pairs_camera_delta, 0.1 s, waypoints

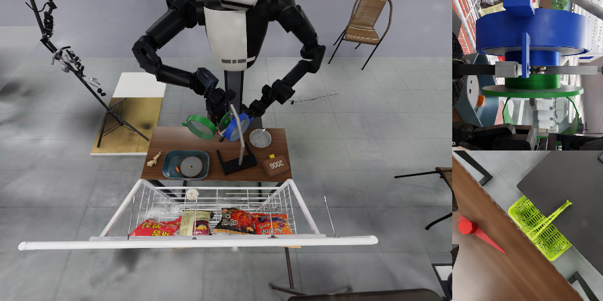R -49 -139 1053, 1 46 89, 73 60 -32, 34. L 81 -146 956, -71 65 -27, -70 -63 33, 11. Camera 953, 0 -46 -89

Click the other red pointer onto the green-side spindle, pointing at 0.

R: position x=-2 y=+3 z=+4 rotation rx=+0.2 ry=+0.2 rz=+0.0 | L: position x=+0 y=+0 z=+0 rotation rx=+0.1 ry=-0.2 rz=-0.1 grip=-11
